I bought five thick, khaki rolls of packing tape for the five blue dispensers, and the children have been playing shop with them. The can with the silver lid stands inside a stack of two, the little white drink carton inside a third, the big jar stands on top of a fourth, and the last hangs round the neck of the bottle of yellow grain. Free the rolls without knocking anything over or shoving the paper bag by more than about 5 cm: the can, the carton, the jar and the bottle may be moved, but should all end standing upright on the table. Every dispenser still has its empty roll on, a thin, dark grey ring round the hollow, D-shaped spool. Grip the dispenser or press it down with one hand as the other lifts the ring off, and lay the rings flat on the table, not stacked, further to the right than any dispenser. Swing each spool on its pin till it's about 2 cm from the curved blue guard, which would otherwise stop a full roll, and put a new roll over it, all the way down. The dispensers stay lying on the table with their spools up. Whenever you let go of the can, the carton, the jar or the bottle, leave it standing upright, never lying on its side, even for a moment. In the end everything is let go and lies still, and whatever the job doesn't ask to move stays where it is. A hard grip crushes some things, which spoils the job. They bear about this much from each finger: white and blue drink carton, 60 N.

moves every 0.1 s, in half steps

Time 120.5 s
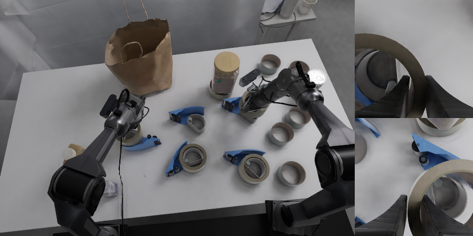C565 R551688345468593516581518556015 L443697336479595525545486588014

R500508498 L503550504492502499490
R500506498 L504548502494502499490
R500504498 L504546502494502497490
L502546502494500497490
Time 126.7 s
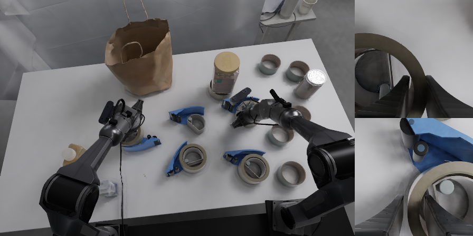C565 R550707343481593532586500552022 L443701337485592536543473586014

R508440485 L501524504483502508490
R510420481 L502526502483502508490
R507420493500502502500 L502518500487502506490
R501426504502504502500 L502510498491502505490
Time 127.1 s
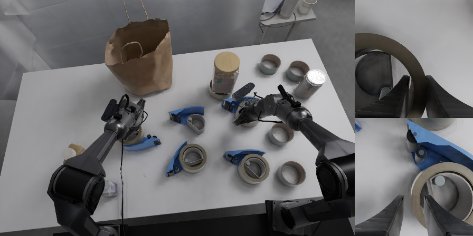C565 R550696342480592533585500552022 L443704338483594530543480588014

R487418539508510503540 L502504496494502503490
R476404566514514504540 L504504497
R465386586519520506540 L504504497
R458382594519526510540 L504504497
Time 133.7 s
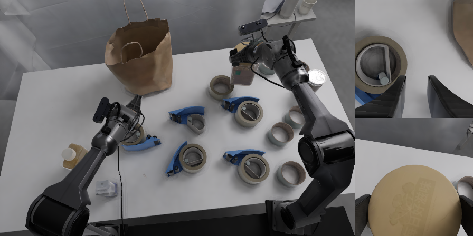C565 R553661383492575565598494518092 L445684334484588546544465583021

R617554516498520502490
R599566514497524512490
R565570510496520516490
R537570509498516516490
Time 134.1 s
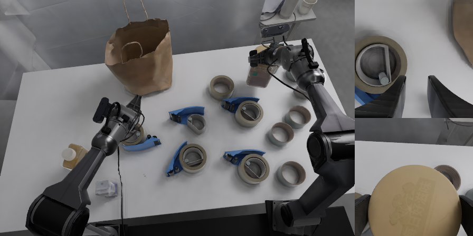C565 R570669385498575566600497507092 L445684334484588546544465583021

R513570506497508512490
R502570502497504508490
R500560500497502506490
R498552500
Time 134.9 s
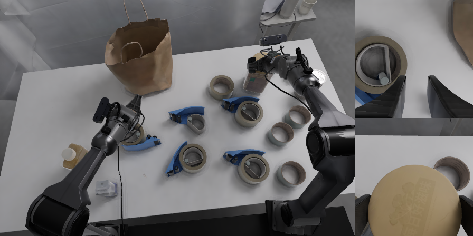C565 R570679385496575566600500505092 L445684334484588546544465583021

R500518496
R500518496
R500516496
R502512498
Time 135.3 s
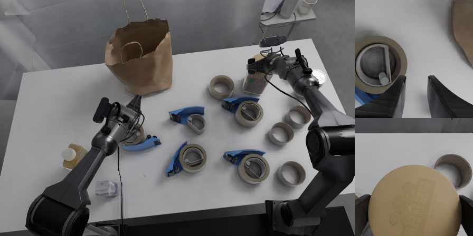C565 R570681385496576565600501504092 L445684334484588546544465583021

R500506500
R500502500
hold
hold
R500502500498500500514
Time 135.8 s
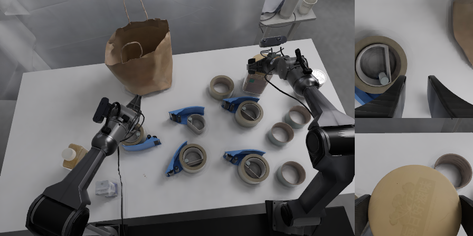C565 R570681385496576565600502504093 L445684334484588546544465583021

R500502500498500500514
R500502498498500500511
R501512492
R501514490
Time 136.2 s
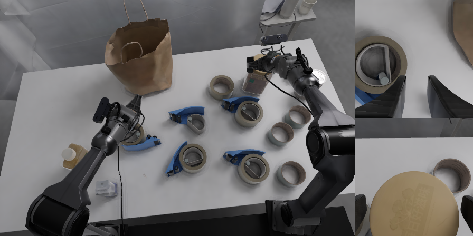C565 R570679386496574567600502504104 L445684334484588546544465583021

R501514492
R501514492
R502490486
R500468480
R502444470
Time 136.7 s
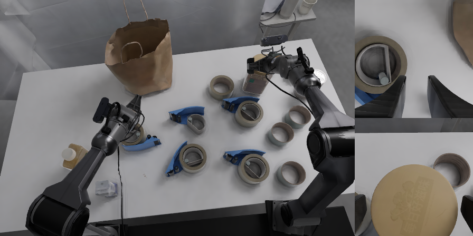C565 R570678384496576564600502504104 L445684334484588546544465583021

R502426466
R484440466499490496500
R468462466495480491500
R429490457488456480460
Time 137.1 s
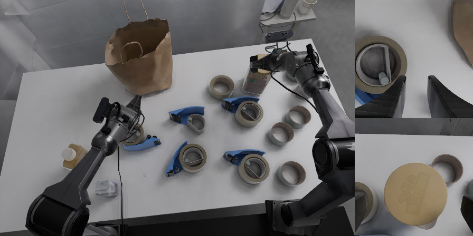C565 R569669378495577563600499510098 L445684334484588546544465583021

R391508448485434472460
R365522437482416468460
R355528432480406467475
R354544426477402471487
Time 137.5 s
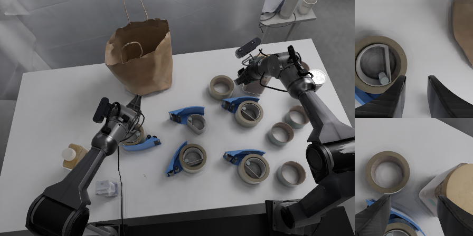C565 R549671370482585549584487552049 L445684334484587546544465583021

R352562423475400477500
R353578417472404484500
R355584414471408490500
R371576422474422497500
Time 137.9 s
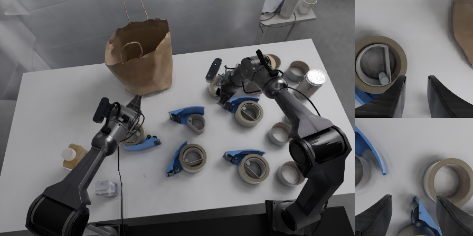C565 R526683359470593523545492589047 L445684334484587546544465583021

R385566432480436502500
R419552454488458503500
R443544471492474503500
R469526486496486501500
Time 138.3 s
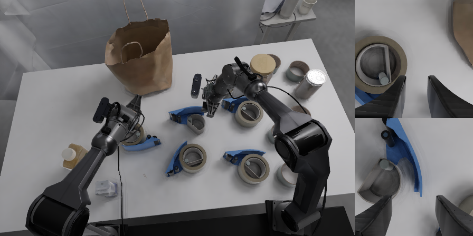C565 R513691352466594508524500597047 L445684334484587546544465583021

R483514494498492500500
R488506499
R490504499
R492504497
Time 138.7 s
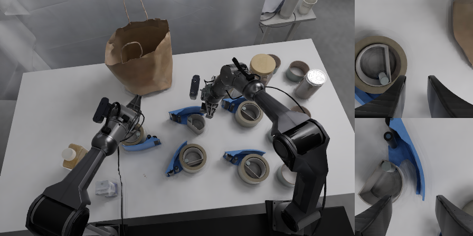C565 R512692352465594508522500597047 L445684334484587546544465583021

R492506499
R494504499
R496502500
hold
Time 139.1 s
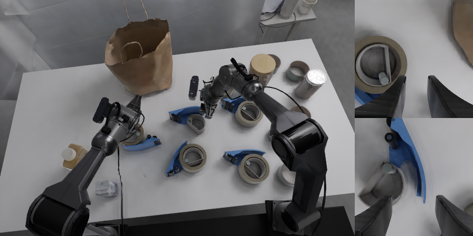C565 R512692352465594507521500598047 L445684334484587546544465583021

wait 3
R498514498500504500500
R497528496
R492542497
R490552499
R492550501
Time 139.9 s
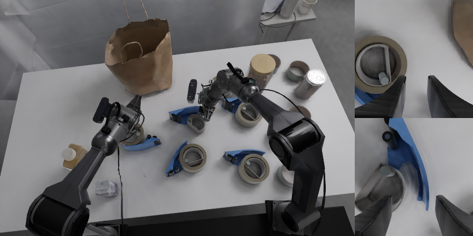C565 R510698351466594508522500598047 L445684334484587546544465583021

R494546501
R496538501
R496534500
R498522500500502502491
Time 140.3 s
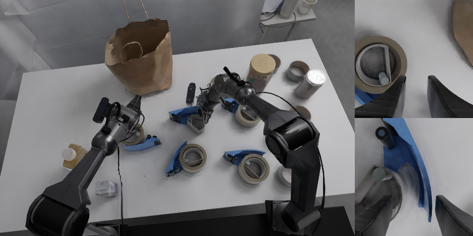C565 R509703352466594508522500597045 L445684334484587546544465583021

R500514498500502502491
R502508498500502500495
R502506498
R502506498
R502506498
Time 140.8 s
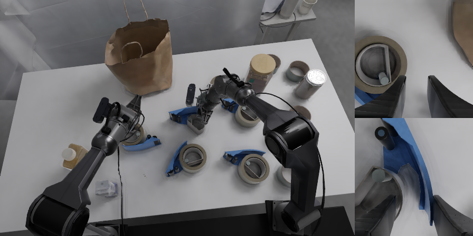C565 R509704352465593508522500597039 L445684334484587546544465583021

R504504502500502500494
R503502504500502500494
R503502504
R504502502
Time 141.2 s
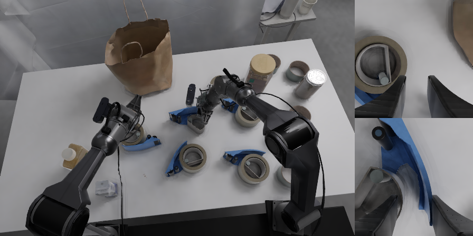C565 R509704352465593508523500597035 L445684334484587546544465583021

R504502502
R504502502
R504502502
hold
R502502502500500500495
R500502502500500500495
R500502500500500500495
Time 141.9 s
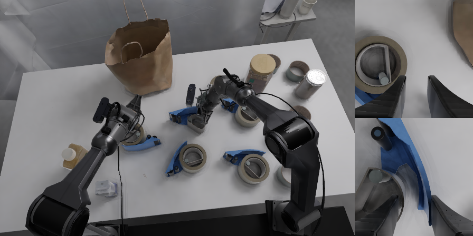C565 R509704352465593509523500597033 L445684334484587546544465583021

hold
hold
hold
hold
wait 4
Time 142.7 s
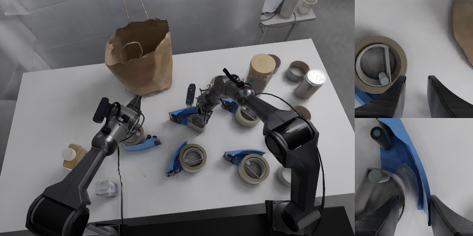C565 R509704352465593509523500597032 L445684334484587546544465583021

R500500500500500500512
R500500500500500500512
R500500500500500500508
R500494500
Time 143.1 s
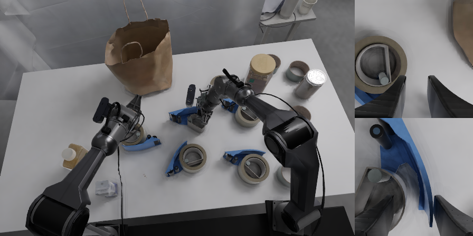C565 R509705352465593508523500597043 L445684334484587546544465583021

R500494502
R500494502
R500494502
R504472500
R506450499
R512428497
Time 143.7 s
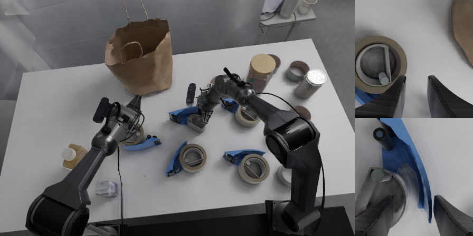C565 R509702351465593508523500597043 L445684334484587546544465583021

R518416498
R527436511500510498484
R533460526499520496484
R551486559499548496491
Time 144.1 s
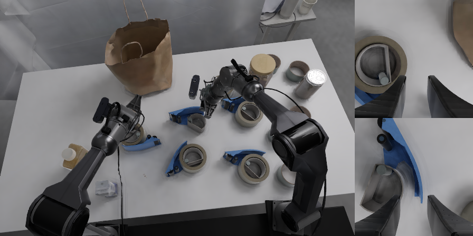C565 R513693353466593510529500596029 L445684334484587546544465583021

R568500587498570498500
R575512598498580500500
R574516602502578502500
R555516581504560502500
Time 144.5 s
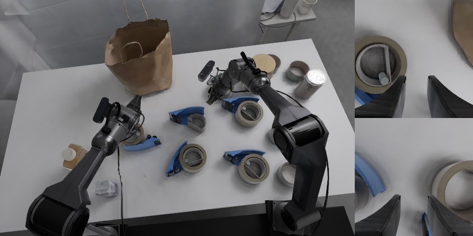C565 R524695366473594521565502576028 L445684334484587546544465583021

R537514561504542502500
R520506537504524500500
R509500523504510500500
R504496515
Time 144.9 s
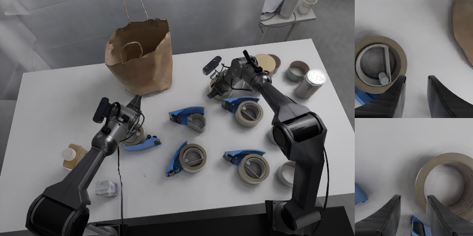C565 R528697370475594525575502566028 L445684334484587546544465583021

R501496512
R501496512
R503496510
R503498508
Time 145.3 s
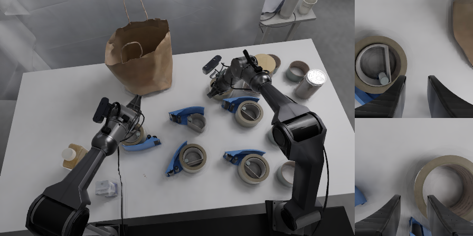C565 R528696371475593526575501566028 L445684334484587546544465583021

R503500506
hold
hold
hold
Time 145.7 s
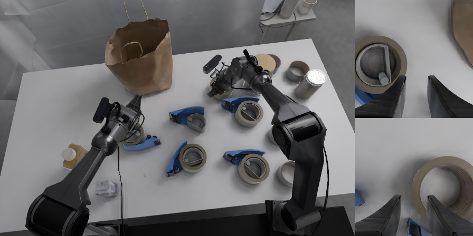C565 R528696371476593527575501566028 L445684334484587546544465583021

hold
R500506502
R501514504
R499524506
R497530506
R495538505
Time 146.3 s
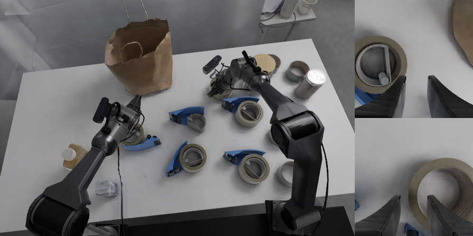C565 R528699373476593528575500566028 L445684334484587546544465583021

R494544503
R494546501
R492548497
R493542495
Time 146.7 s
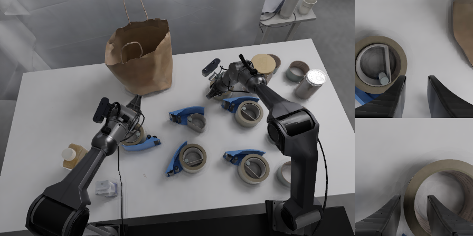C565 R528706375476593528576500565028 L445684334484587546544465583021

R493538493
R493526493
R495516491
R495510489
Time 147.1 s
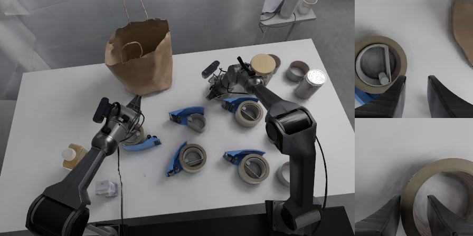C565 R528709375477593528576500565028 L445684334484587546544465583021

R495508489
R495508489
R495506489
R495504491498500500472
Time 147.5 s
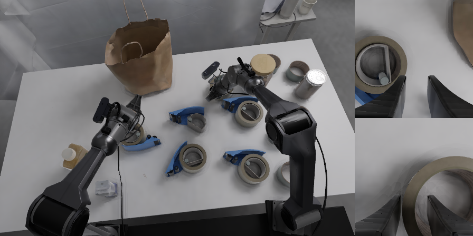C565 R528710374476593527576500565022 L445684334484587546544465583021

R495502495498500500472
R496500498498500500485
R498502498498500500486
R498502498498500500486
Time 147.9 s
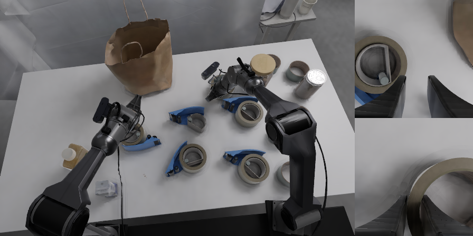C565 R527710374476593527576500565015 L445684334484587546544465583021

R498502498498500500486
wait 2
R498488498
R498474498
R498466498
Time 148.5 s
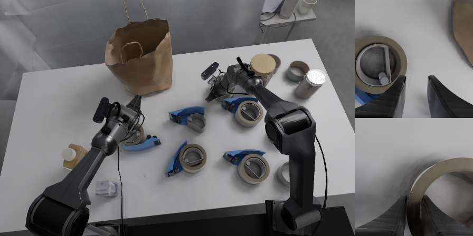C565 R527709373477594524575502566015 L445684334484587546544465583021

R500458504
R501462510508500501490
R501464512508500501490
R500466514510500501490
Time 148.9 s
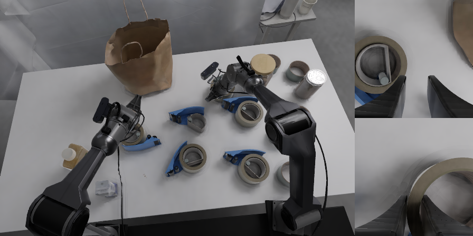C565 R527708372477595523575503566015 L445684334484587546544465583021

R500470514510500501490
R500470514510502501490
R502470514510502501490
R502474514508502501490
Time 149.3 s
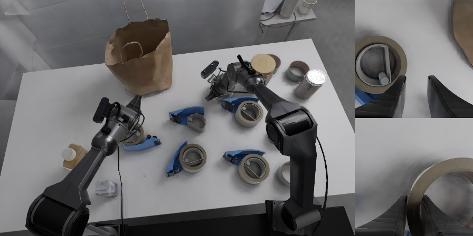C565 R527706372477594524575502566015 L445684334484587546544465583021

R501484510506500501490
R501492508
R501498506
R501500504
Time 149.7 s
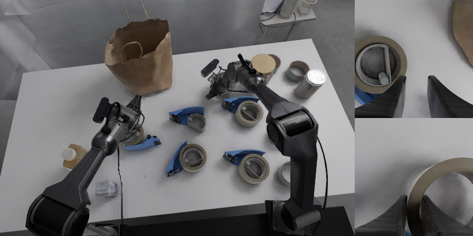C565 R527705373476594526575501566015 L445684334484587546544465583021

hold
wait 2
R494482499502500500490
R486462496504498502490
R462440483505496505490
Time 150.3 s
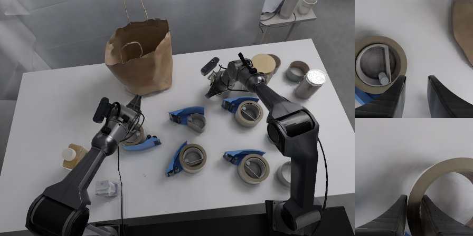C565 R526701374476593528575500566015 L445684334484587546544465583021

R439428468505492509490
R419434440499490510490
R413448419493490511490
R411464386480492512490
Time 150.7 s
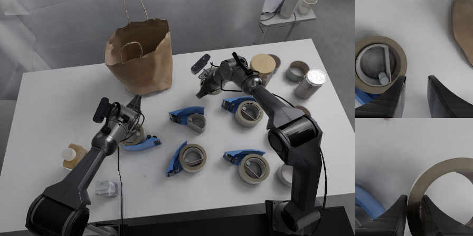C565 R514690367470590530572501570015 L445684334484587546544465583021

R415480359471492510490
R426492350467492508490
R436496351467492506490
R453502373471492503490
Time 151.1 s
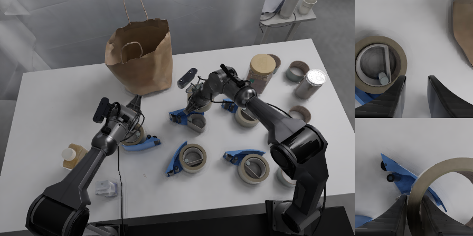C565 R502686347464592517568513572015 L445684334484587546544465583021

R467508393476494501490
R481520423482496500490
R493528445486496500490
R498524466490498501490
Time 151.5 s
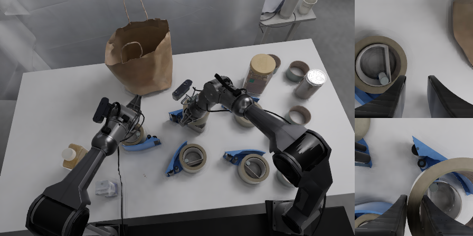C565 R499688336464593509566519572015 L445684334484587546544465583021

R498516480494500501490
R496508485
R496506487
R496506487
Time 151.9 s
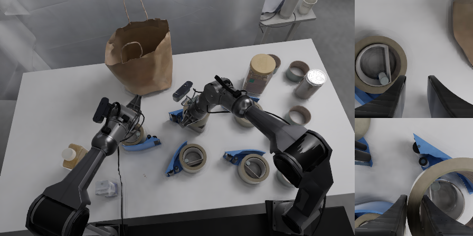C565 R499688335464593509567519572015 L445684334484587546544465583021

R497508488
R497506490
R499504492
R500502496
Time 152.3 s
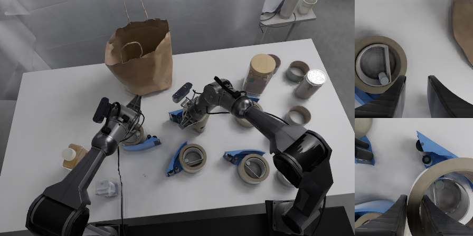C565 R499689334463593507567521572015 L445684334484587546544465583021

hold
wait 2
R508506497
R515510494498504502490
R515516496
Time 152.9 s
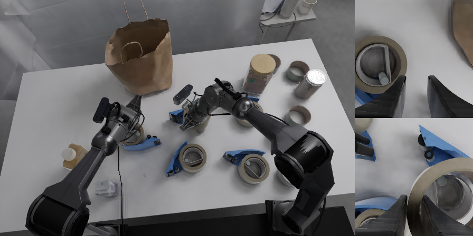C565 R499690332464593506566522572015 L445684334484587546544465583021

R510518501
R507518507
R505516509
R503516508
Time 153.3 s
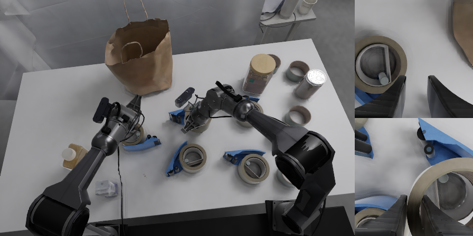C565 R500693332463593506566522571015 L445684334484587546544465583021

R501516506
R500518504
R498518502
R498520500502502498490
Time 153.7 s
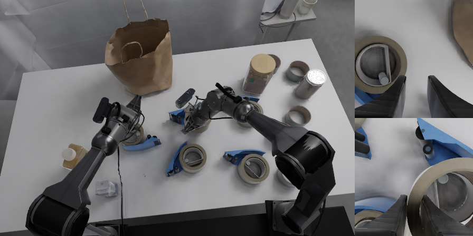C565 R500695332462592507567522571015 L445684334484587546544465583021

R498522500504502497490
R496528500507502493490
R496532500511502489490
R498532502513502490490
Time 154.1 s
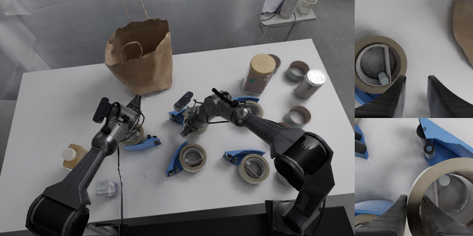C565 R499697331465593511567517572015 L445684334484587546544465583021

R500532504514502488490
R501524504509502491490
R501516506505502495490
R503512506
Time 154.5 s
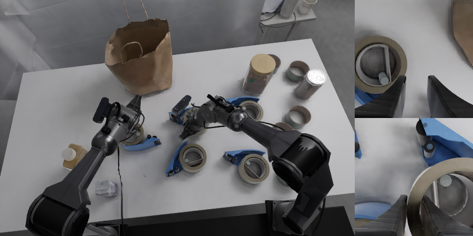C565 R499700331468594515568512572015 L445684334484587546544464583021

R503510506
R503510506
R503510506
R503508504
R501504504
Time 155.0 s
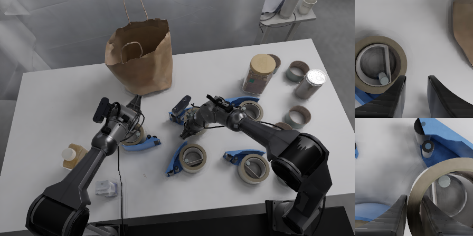C565 R499701331469594515568511572015 L445684334484587546544464583021

hold
hold
hold
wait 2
R498516500509500495490
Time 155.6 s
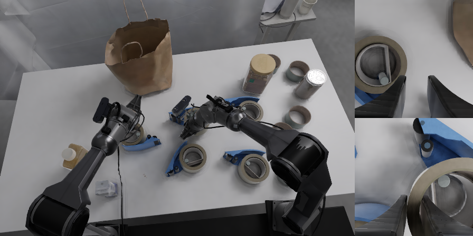C565 R499701331469594516568510572015 L445684334484587546544464583021

R496536500515500492490
R496548498513500492490
R499552496507500495490
R500534498
